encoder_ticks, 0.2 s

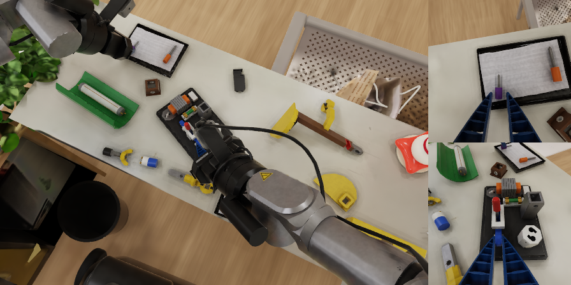R joints -90 -68 112 -113 -4 8 -8, 413 -58 44, 38 63 -68, 86 -51 0, 10. L joints -69 49 -59 -63 70 55 73, 593 219 31, 47 -12 -87, -24 -97 1, 21. Camera 228 -157 758, 27 10 -96, 35 -94 0
1022,1272,3323,761,2002,2138,1954,10,1262,2601,1379,1326,2849,2668,2874,21

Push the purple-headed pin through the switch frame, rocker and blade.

1022,1272,3323,761,2002,2138,1954,0,1266,2583,1376,1358,2848,2655,2890,21
